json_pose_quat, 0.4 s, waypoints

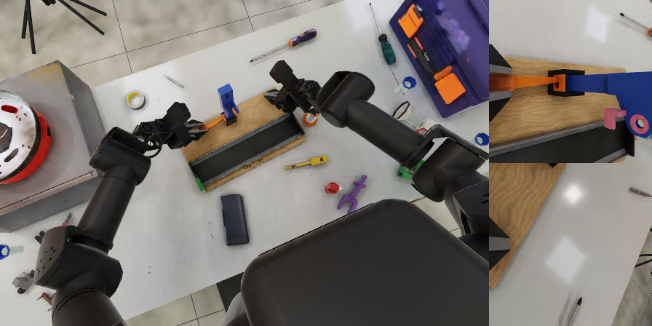R 492 -168 28, 52 40 -76, 60 -80 0, 0. L 461 83 46, 9 -70 -71, -99 -12 0, 18. Camera 158 49 893, 18 -7 -98, -36 -93 0
{"right": {"position": [0.492, -0.168, 0.028], "rotation": [0.112, -0.889, -0.297, -0.331], "gripper": 0.000}, "left": {"position": [0.461, 0.083, 0.046], "rotation": [0.252, 0.692, -0.614, 0.285], "gripper": 0.018}}

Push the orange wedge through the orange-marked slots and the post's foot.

{"right": {"position": [0.488, -0.170, 0.023], "rotation": [0.111, -0.892, -0.296, -0.324]}, "left": {"position": [0.462, 0.077, 0.046], "rotation": [0.251, 0.692, -0.613, 0.286], "gripper": 0.000}}
